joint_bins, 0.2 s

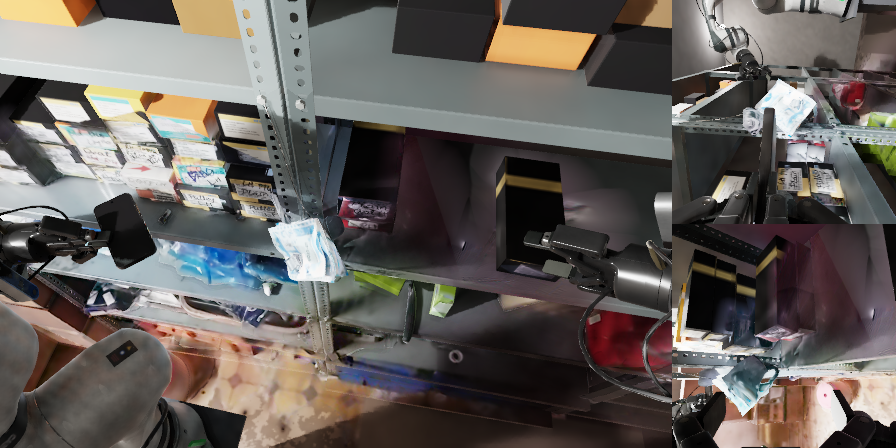R joints 9 -57 -28 -168 38 126 -22, 347 -240 634, 38 74 -55, 1 -60 -80, 89. L joints 58 26 7 -125 -44 64 -110, 290 473 518, 24 -97 4, -2 -4 -100, 12. Camera 4 -13 1200, 50 11 -86, 20 -98 0

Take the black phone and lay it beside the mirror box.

126 117 147 129 125 123 143 255 124 118 127 120 132 128 128 1
